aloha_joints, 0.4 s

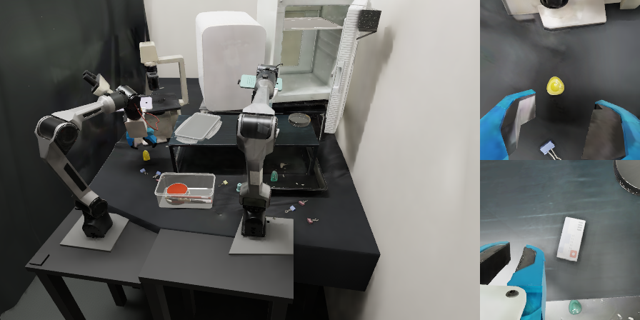R joints -5 72 -73 4 64 132, 339 -291 201, 53 -3 -85, -7 -100 0, 17. L joints -28 84 -71 23 64 88, 345 195 90, 49 8 -87, 23 -97 4, 52. Camera -714 -240 786, 81 2 -58, 3 -100 1
[-0.485, 1.473, -1.244, 0.395, 1.117, 1.540, 0.39, -0.085, 1.253, -1.277, 0.065, 1.117, 2.311, 0.13]

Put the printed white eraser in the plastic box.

[-0.485, 1.473, -1.244, 0.395, 1.117, 1.540, 0.38, -0.223, 1.406, -1.398, 0.034, 1.129, 2.385, 0.40]
